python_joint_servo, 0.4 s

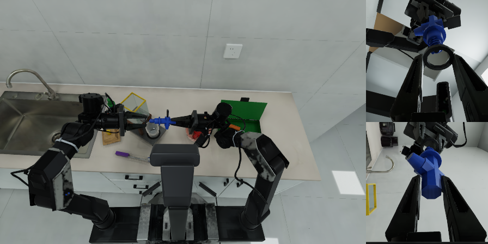R joints 36 102 -62 -55 60 -92, 282 14 372, -10 98 17, -8 -18 98, 20. L joints -12 80 -76 18 -69 -84, 269 130 394, 13 -98 -17, 43 -10 90, 32. Camera -95 -14 981, 52 -1 -85, 0 -100 1
right.servo_j([0.625, 1.773, -1.088, -0.964, 1.053, -1.600])
right.gripper.move(0.020)
left.servo_j([-0.206, 1.397, -1.323, 0.317, -1.198, -1.460])
left.gripper.move(0.032)

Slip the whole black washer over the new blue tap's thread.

right.gripper.move(0.000)
left.servo_j([-0.245, 1.407, -1.314, 0.285, -1.176, -1.475])
left.gripper.move(0.000)
